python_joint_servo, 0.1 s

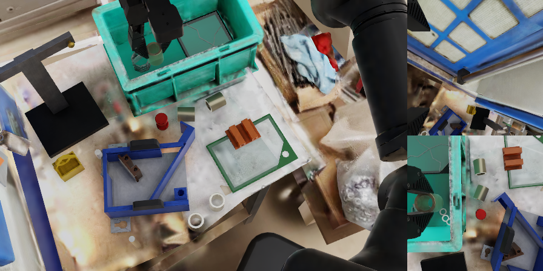R joints -100 -55 109 -57 -9 -48 85, 509 -386 173, -4 4 -100, 64 77 0, 28. L joints 136 39 -171 -117 -164 69 47, 265 227 540, 56 -11 -82, -18 -98 1, 108. Camera 178 19 1032, 16 -31 -94, -88 -47 0
right.servo_j([-1.745, -0.961, 1.906, -0.995, -0.162, -0.830, 1.476])
right.gripper.move(0.028)
left.servo_j([2.366, 0.675, -2.978, -2.050, -2.864, 1.203, 0.812])
left.gripper.move(0.108)

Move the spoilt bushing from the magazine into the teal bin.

right.servo_j([-1.683, -0.942, 1.915, -0.958, -0.104, -0.841, 1.385])
right.gripper.move(0.000)
